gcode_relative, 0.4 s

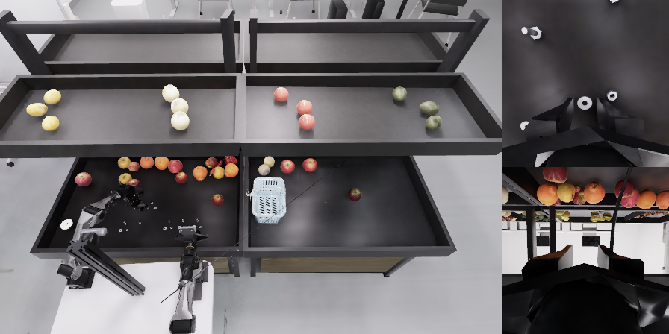R 188 -295 274, 94 -1 -34, 1 100 -1, 29. L 452 117 17, -3 -1 -100, 37 93 -2, 32. Camera -445 -565 1627, 60 -2 -80, -4 -100 0

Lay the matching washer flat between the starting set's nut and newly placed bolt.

T1 G91 G1 X0.0 Y0.0 Z0.0 A0.0 B0.0 C0.0 S29.7
T2 G91 G1 X-0.4 Y-0.1 Z0.5 A0.0 B0.0 C0.0 S32.6
